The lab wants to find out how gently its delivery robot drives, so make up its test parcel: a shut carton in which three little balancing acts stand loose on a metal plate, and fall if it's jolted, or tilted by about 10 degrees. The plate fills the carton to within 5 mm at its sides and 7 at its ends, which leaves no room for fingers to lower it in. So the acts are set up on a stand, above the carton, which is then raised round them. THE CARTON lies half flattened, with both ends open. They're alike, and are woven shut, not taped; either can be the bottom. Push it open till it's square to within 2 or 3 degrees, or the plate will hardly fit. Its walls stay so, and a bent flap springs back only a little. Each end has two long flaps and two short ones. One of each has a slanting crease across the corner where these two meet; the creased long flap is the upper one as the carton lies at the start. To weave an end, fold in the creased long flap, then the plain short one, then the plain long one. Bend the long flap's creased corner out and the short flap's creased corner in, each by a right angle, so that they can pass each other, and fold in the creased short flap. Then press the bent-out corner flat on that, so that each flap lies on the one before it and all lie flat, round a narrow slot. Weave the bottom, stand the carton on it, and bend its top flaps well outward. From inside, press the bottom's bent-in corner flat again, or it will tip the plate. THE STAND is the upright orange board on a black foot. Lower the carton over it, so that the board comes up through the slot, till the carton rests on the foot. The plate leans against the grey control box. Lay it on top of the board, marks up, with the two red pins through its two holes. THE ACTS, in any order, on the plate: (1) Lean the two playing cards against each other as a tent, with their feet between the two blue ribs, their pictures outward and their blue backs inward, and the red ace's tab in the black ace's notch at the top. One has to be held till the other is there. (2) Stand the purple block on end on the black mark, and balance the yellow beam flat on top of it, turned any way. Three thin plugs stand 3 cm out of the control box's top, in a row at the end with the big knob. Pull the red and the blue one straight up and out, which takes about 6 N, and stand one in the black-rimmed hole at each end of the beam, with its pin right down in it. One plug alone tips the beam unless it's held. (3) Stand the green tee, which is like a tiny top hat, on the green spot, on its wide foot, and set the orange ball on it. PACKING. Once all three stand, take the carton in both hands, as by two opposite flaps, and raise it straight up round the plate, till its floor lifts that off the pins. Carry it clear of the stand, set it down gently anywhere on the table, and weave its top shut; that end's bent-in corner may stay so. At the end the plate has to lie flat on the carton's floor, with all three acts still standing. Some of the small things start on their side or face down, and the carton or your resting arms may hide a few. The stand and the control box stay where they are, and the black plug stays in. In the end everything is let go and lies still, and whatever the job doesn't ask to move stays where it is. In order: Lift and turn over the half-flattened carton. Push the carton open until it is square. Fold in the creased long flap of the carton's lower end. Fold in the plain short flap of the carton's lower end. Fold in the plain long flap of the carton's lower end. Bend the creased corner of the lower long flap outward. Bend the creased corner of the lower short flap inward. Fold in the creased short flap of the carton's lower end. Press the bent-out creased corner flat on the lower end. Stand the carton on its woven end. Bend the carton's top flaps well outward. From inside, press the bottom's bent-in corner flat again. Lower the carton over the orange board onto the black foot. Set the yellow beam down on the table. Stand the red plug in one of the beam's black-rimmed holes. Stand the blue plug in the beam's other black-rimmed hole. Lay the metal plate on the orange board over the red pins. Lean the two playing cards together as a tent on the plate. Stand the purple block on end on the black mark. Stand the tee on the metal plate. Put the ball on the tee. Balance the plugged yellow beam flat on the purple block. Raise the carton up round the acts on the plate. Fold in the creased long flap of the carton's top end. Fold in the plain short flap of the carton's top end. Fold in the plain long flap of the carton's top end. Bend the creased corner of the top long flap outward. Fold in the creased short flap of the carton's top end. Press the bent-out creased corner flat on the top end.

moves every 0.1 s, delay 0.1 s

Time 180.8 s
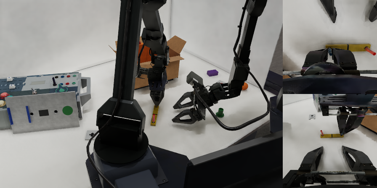C534 R531642427419557513519504598066 L514638442500600499481499402007

L498500500
L498500500
L498500501
L498500501
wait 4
R506486503500501498500 L500500500499500499518
R511473506499502497500 L499500500499500499518
R514463509499503497500 L500500501500500500513
R511474507499503498500
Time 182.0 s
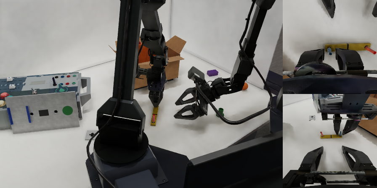C534 R533636428421559514520504598066 L514639441501600498480498402023

R514467507498504496500 L502486501
R519455510497505495500 L502472500
R521444516496506494500 L491460500501498499500
R521443520496507493500 L479456500500497499500
